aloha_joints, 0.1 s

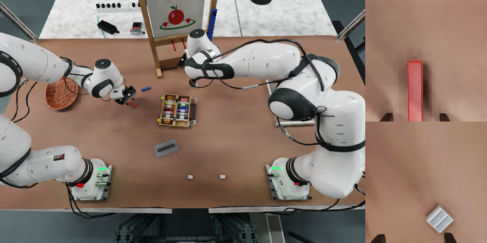R joints 45 43 -5 -83 3 125 -25, 536 -51 83, 0 -3 -100, 92 -40 1, 55. L joints 13 20 -27 -142 27 159 90, 443 381 15, 0 0 -100, -78 63 0, 45. Camera -58 18 928, 36 1 -93, 0 -100 -1
[0.227, 0.357, -0.472, -2.486, 0.473, 2.777, 1.572, 0.50, 0.789, 0.756, -0.084, -1.441, 0.056, 2.180, -0.443, 0.62]

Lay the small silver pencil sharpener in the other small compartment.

[0.227, 0.357, -0.472, -2.486, 0.473, 2.777, 1.572, 0.49, 0.762, 0.708, -0.092, -1.518, 0.090, 2.222, -0.416, 0.63]
